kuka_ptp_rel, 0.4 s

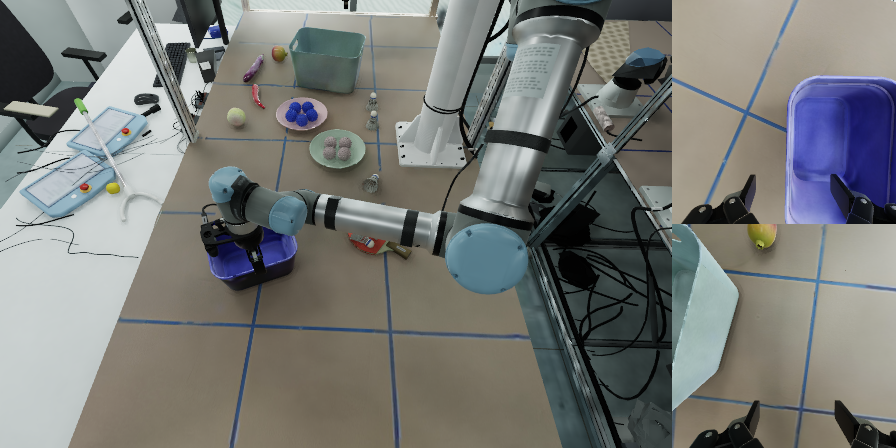R joints 84 -108 115 -93 134 1, 361 -748 228, -4 0 -100, 11 -99 -1, 88. L joints -75 -102 -86 -98 -135 -45, 584 669 170, 0 0 -100, 40 -92 0, 87. Camera 369 1119 988, 0 -58 -82, -100 -2 1

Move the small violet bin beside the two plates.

L: PTP_REL {A1 1.50, A2 -0.26, A3 3.48, A4 -5.22, A5 0.54, A6 -2.40}
L: GRIP(55.6)
